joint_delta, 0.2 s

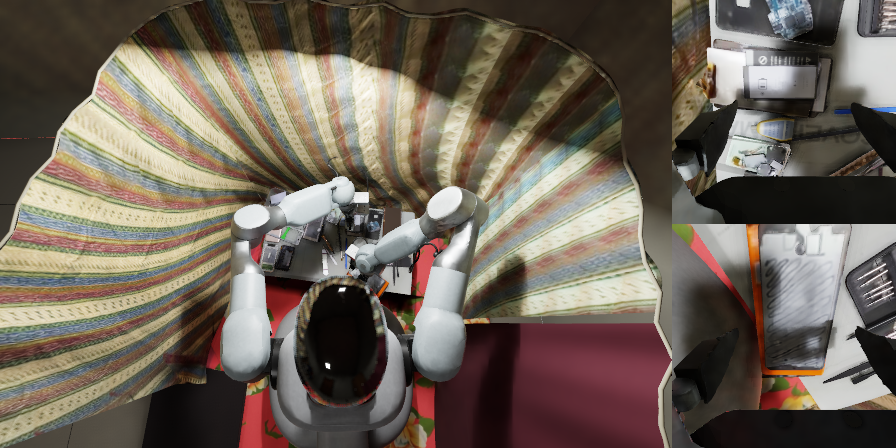R joints 39 72 -118 115 128 -25 32, 258 -123 60, -5 -6 -100, 79 -62 0, 92. L joints -17 -81 75 -63 -32 41 48, 506 -75 85, -2 -19 -98, -100 9 0, 92. Camera 65 4 1335, 32 0 -95, -2 -100 -1

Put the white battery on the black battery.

R500500500500500500500501 L488509500478495506501501
